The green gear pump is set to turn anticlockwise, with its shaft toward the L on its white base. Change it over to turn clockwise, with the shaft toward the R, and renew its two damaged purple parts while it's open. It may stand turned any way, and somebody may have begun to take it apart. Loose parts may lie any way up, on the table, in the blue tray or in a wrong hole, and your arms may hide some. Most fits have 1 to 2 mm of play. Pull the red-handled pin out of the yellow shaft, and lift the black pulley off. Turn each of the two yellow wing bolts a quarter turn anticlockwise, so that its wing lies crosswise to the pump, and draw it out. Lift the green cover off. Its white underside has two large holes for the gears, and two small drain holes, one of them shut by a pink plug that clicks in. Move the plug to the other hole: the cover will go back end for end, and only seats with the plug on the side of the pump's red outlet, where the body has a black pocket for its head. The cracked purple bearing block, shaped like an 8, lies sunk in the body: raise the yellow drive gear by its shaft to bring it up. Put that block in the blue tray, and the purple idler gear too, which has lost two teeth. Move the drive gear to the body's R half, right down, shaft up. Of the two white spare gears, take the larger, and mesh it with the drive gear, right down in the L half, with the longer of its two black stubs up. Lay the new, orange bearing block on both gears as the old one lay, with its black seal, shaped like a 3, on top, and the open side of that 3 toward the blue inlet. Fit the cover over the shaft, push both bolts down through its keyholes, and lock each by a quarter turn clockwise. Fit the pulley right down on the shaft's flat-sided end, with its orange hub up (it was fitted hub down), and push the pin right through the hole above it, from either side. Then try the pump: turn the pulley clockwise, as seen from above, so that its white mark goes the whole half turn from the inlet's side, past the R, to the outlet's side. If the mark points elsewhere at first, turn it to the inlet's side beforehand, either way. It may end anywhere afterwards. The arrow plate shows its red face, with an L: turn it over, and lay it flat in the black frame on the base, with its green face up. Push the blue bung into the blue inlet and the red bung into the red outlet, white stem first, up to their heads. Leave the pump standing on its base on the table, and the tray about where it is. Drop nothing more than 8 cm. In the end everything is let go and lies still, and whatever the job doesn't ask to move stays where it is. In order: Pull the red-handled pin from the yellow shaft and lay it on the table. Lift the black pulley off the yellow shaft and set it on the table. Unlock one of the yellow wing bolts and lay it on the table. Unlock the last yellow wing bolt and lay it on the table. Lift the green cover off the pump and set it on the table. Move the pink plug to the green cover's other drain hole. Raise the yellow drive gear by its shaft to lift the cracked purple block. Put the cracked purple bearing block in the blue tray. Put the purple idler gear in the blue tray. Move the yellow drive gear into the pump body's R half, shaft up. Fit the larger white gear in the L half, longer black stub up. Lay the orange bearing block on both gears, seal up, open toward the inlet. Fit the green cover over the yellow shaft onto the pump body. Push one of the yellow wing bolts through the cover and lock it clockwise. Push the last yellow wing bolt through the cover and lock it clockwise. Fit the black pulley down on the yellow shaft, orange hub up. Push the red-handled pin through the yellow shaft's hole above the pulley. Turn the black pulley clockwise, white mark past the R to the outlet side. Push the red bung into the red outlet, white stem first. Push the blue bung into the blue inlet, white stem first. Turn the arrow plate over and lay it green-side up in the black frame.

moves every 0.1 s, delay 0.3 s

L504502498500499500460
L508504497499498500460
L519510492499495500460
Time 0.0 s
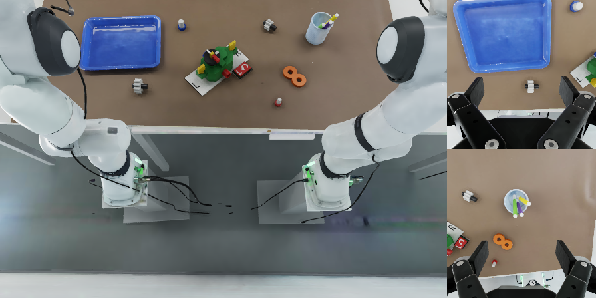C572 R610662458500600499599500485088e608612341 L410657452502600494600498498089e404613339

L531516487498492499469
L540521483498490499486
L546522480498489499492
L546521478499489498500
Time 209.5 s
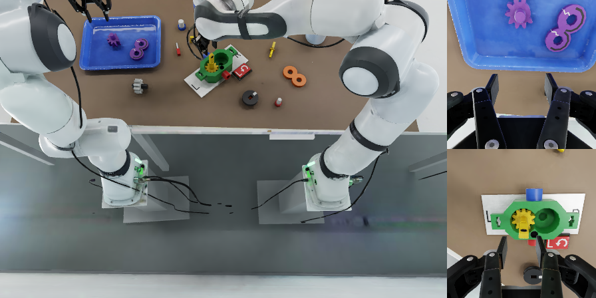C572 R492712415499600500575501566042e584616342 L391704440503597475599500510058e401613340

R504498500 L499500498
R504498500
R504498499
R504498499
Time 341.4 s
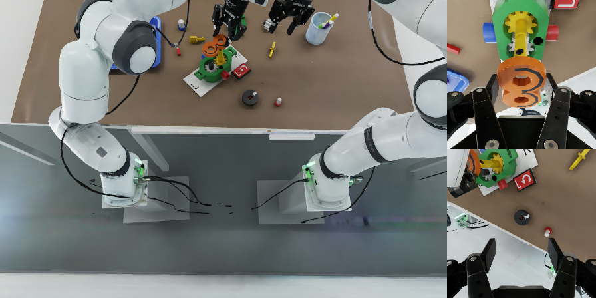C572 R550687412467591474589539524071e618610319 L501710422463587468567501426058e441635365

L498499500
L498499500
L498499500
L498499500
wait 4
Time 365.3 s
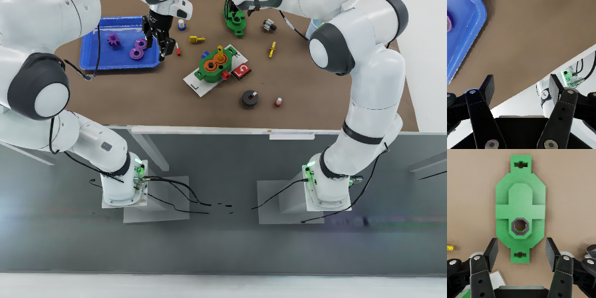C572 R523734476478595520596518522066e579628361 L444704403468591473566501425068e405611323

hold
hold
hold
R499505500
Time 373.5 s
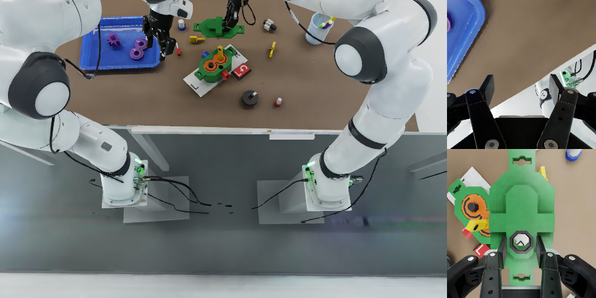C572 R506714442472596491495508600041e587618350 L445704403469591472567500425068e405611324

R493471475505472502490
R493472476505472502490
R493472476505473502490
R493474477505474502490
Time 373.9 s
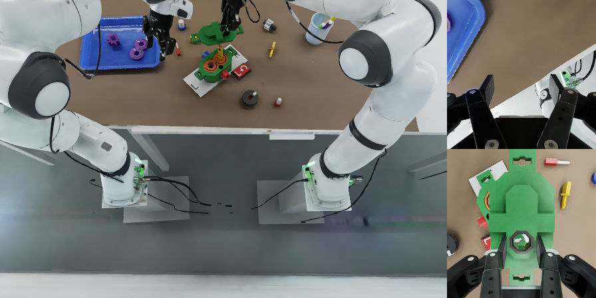C572 R504709434476596485467506594041e588617348 L445704403469591472567500425068e405611324

R494477477505475502490
R496480484504482502490
R497488489504488502490
R498494494503493501490
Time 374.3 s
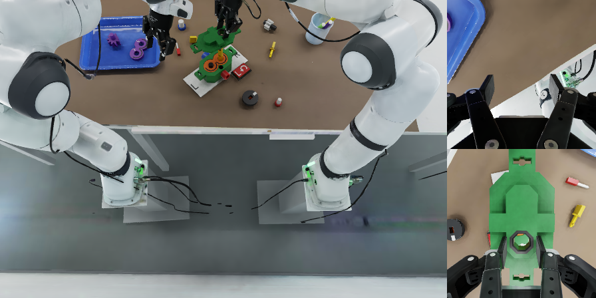C572 R502706427480596482443504582041e588616346 L445704403469591472567500425068e405611324

R499498495503495501490
R499501495503496501490
R498502496503497502490
R497502497503498502490
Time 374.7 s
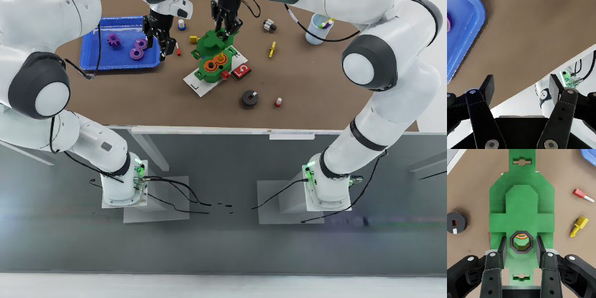C572 R502705425482596481436503577041e588616346 L445704403469591472567500425068e405611324

R496503499503498503490
R495503501503499503490
R494501501504499503490
R494498501504499503490
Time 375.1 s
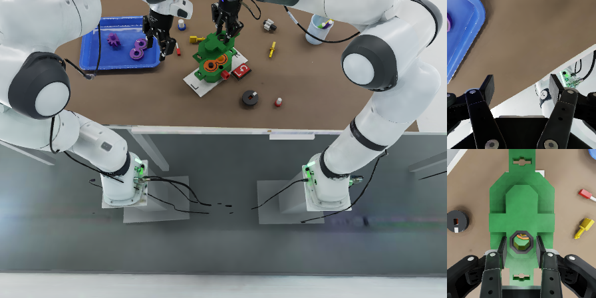C572 R503708424483596480435505575041e588616346 L445704403469591472567500425068e405611324

R494496501504499503490
R494494501504499503490
R494494501504499503490
R494494501504499503490
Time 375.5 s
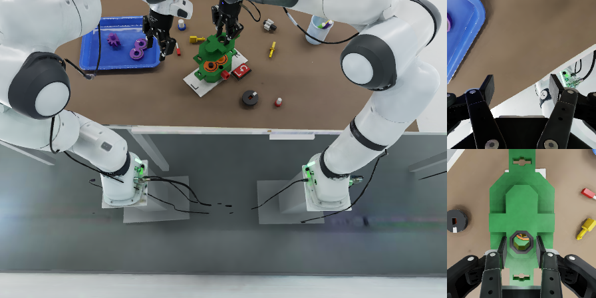C572 R503710424483596479434505575041e588616346 L445704403469591472567500425068e405611324

R494494501504499503490
R496495500503499503490
R500495499
R503496499
R504495499
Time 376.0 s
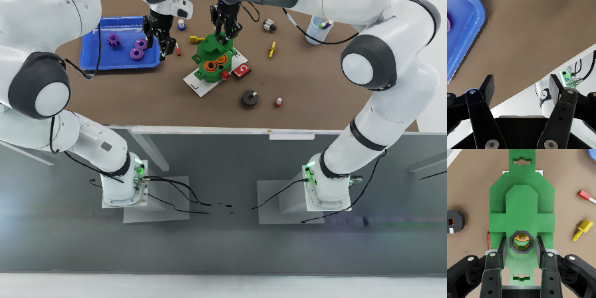C572 R501709424482597481434502575041e588616346 L445704403469591472567500425068e405611324

R504495499
R504495499
R504495499
R504495499
R504496498
R503497498
R502498498
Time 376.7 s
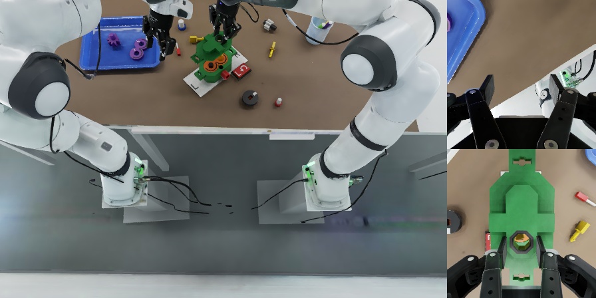C572 R501709424481597482433501574041e588616346 L445704403469591472567500425068e405611324

hold
hold
hold
hold
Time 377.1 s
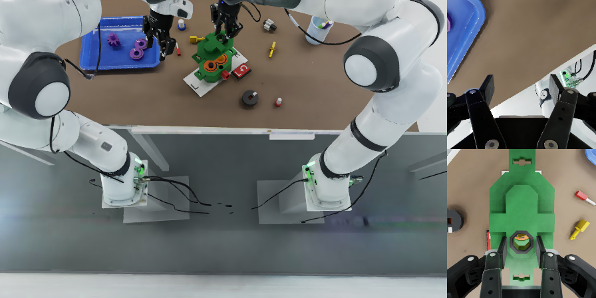C572 R502708424481597483433500575041e589616345 L445704403469591472567500425068e405611324

R499504499
R499507499
R499507499
R498508499499499500490
R498508500
R497509501
R497509502
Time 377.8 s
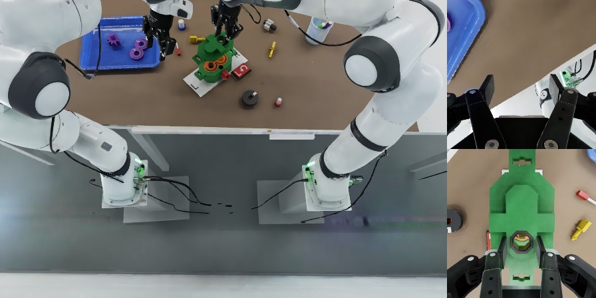C572 R502710424481597483433500575041e589616345 L445704403469591472567500425068e405611324

R497510502
R496510502
R496508502
R495507503
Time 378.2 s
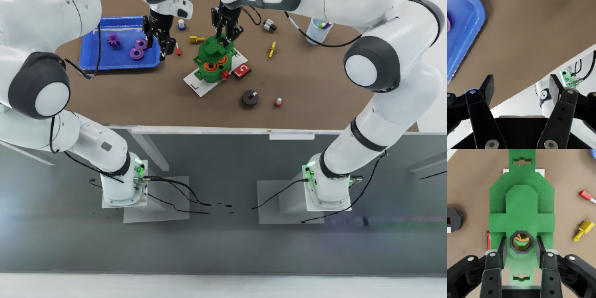C572 R502711423482597483433500574041e589616345 L445704403469591472567500425068e405611324

R495505503
R495504503
R495504503
R495504503
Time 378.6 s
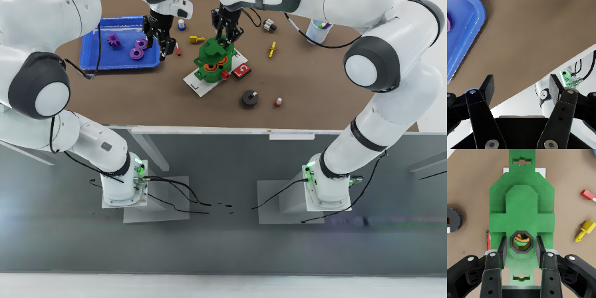C572 R503712423482597483433500574041e589616345 L445704403469591472567500425068e405611323

R495504503
R495504503
R495503503
R496501503
R496499503
R496498502
R497497501
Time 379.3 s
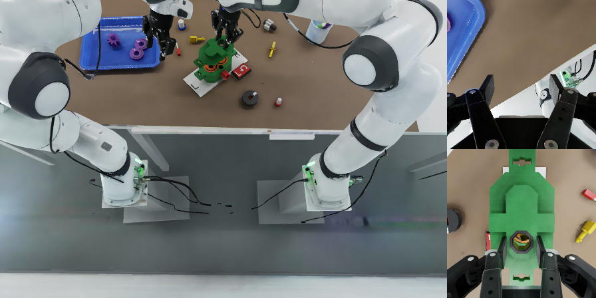C572 R502714423482597482433501574041e588616345 L445704403469591472567500425068e405611323

R498497501
R498497500
R498497500
R498497500
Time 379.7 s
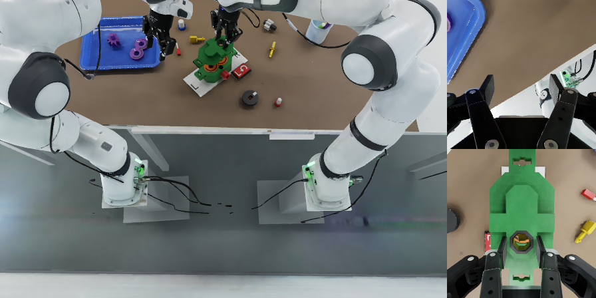C572 R502714424482597482433501574041e588616346 L445704403469591472567500425068e405611323

R498497500
R498497500
R498498500
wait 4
R501501499
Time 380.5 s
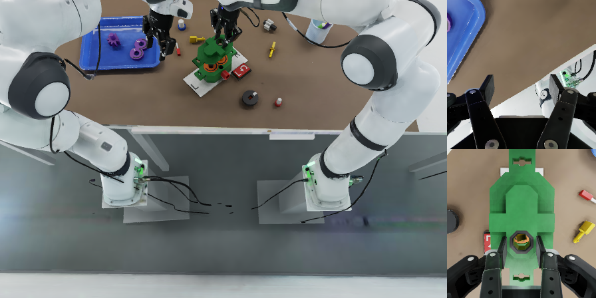C572 R501714424481597482433500574041e588617346 L445704403469591472567500425068e405611323

R501503499
R501508499
R501512499
R501517500
R501520500
R501516500
R501515499
R502513498
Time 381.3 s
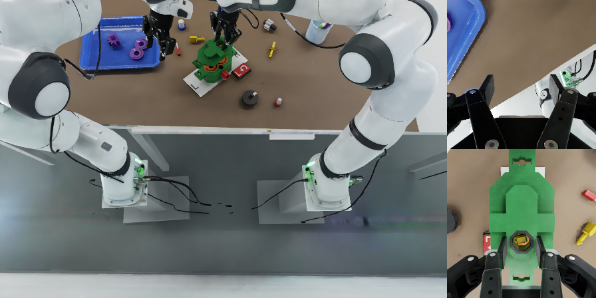C572 R501717424482596481433502574041e587617347 L445704403469591472567500425068e405611323

R502513498
R503511498
R503511498
R502511498
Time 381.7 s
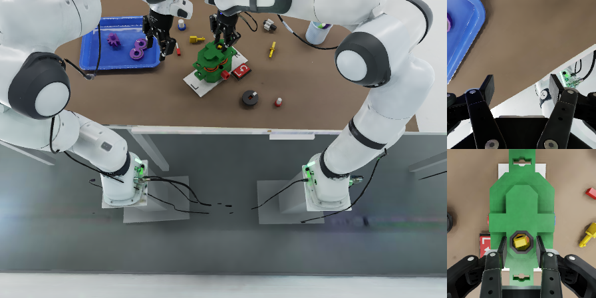C572 R501721424482596481432502574041e586618349 L445704403469591472567500425068e405611323

R502509498
R502509498
R502508498
R502507498
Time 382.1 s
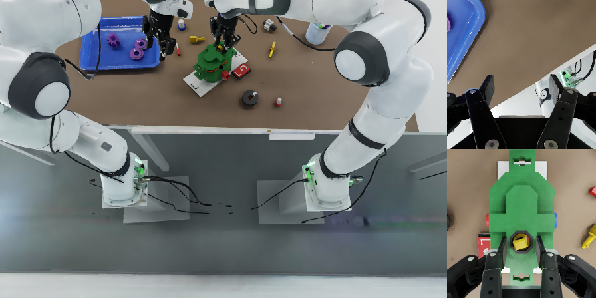C572 R501723424482596481432502574041e585619350 L445704403469591472567500425068e405611323

R502505498
R502504498
R502503498
R502503498
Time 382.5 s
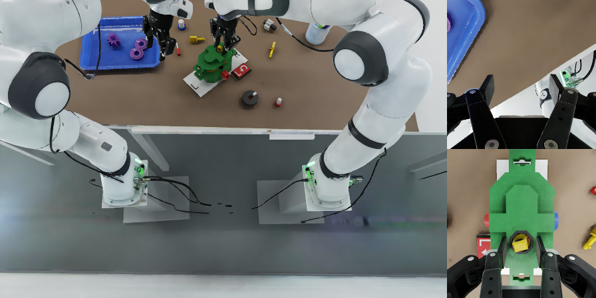C572 R501725424482596481432502574041e585619350 L445704403469591472567500425068e405611323

R503502498
R503500497
R503498498
R502497498
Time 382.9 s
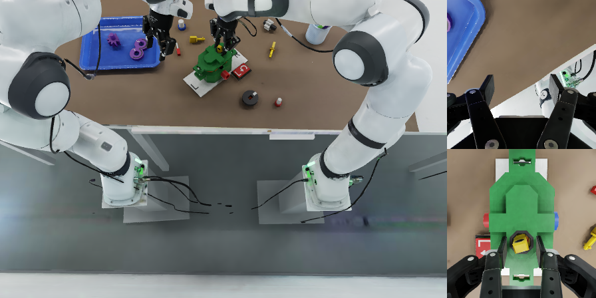C572 R501726424482596481433501574041e585619350 L445704403469591472567500425068e405611323

R502496498
R502496498
R502496498
R502496498
R502496498
R502496498
R502496498
R501497498
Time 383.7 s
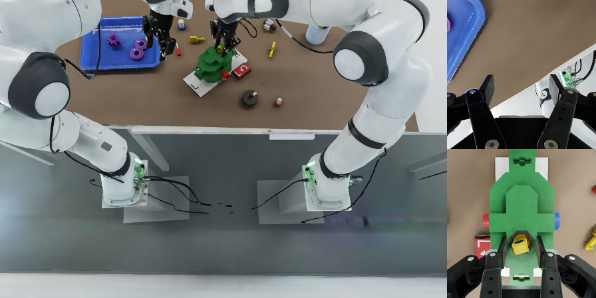C572 R501726424481597482433501574041e585619350 L445704403469591472567500425068e405611323

R501499499
hold
hold
hold
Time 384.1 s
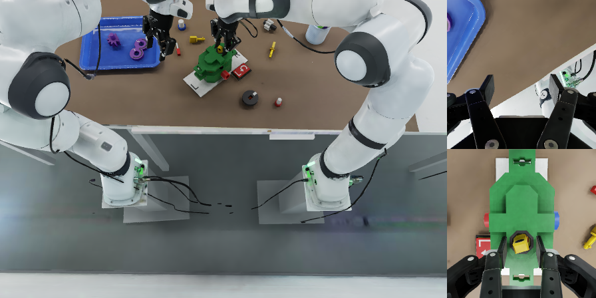C572 R501725424481597482433500574041e586618349 L445704403469591472567500425068e405611323

R500503500
R500505500
R500507500
R500509501
R500510501
R499511501
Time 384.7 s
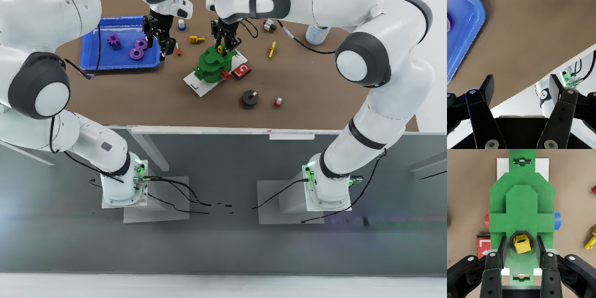C572 R502726424481597482433501574041e586618349 L445704403469591472567500425068e405611323

R499511501
R499512501
R499513500
R499514501
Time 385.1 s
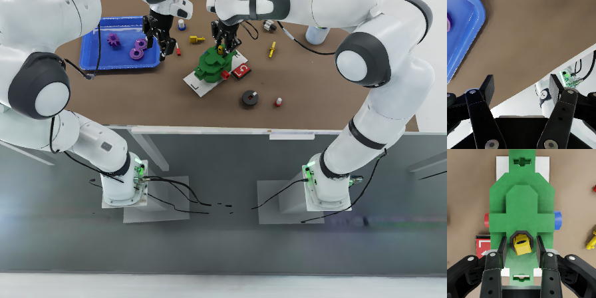C572 R502727424481597483433500574041e586618349 L445704403469591472567500425068e405611323

R498512501
R498510501
R498509501
R498509501
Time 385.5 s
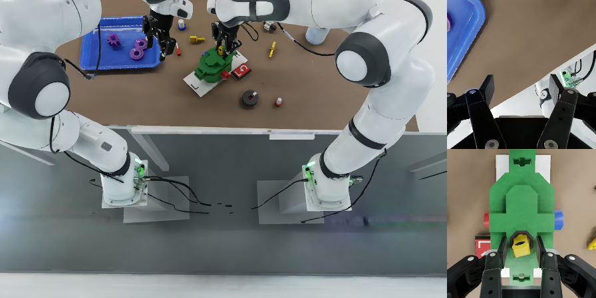C572 R502728423481597483433500574041e586618349 L445704403469591472567500425068e405611323

R498509501
R498509501
R498508501
R498508501
R498508501
R498507501
R498506501
R498505501
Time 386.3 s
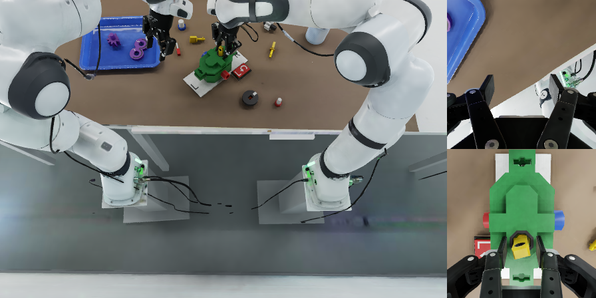C572 R502729423481597483433500574041e586618349 L445704403469591472567500425068e405611323

R498505501
R498504501
R498503502
R499502502
R499502501
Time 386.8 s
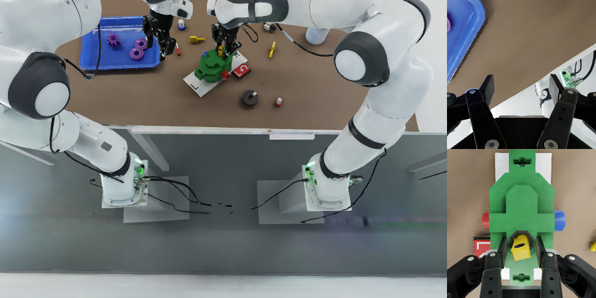C572 R502730423481597483433500574041e585619350 L445704403469591472567500425068e405611323

R499501501
hold
hold
hold
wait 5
